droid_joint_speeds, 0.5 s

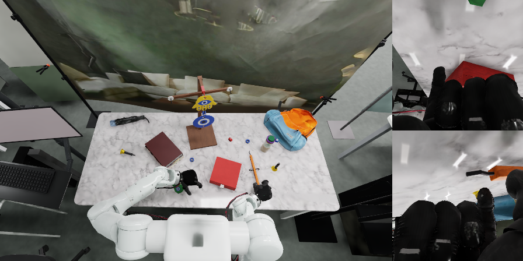R joints -122 -90 93 -103 -47 45 -33, 313 -378 37, 70 10 -71, -15 99 -1, 25, tips -23 -148 181, -18 -172 175, -14 -128 91, -2 -131 77, 6 -133 70. L joints 70 -41 -33 -106 52 -32 -13, 266 32 71, -52 -15 -84, 59 -78 -22, 58, tips -52 129 199, -34 193 200, -29 126 96, -17 127 82, -2 122 75. Camera -26 -5 1291, 49 2 -87, 1 -100 -1

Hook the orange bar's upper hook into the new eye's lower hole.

[0.11, -0.08, 0.06, 0.13, -0.10, -0.07, 0.03, 0.71, 0.000, 0.000, 0.000, 0.000, 0.000, 0.000, 0.000, 0.000, 0.000, 0.000, 0.000, 0.000, 0.000, 0.000, 0.000, 0.00, 0.00, 0.00, 0.00, 0.00, 0.00, 0.00, 0.38, -0.002, -0.001, 0.000, 0.000, 0.000, 0.000, 0.000, 0.000, 0.000, 0.000, 0.000, 0.000, 0.000, 0.000, 0.000]
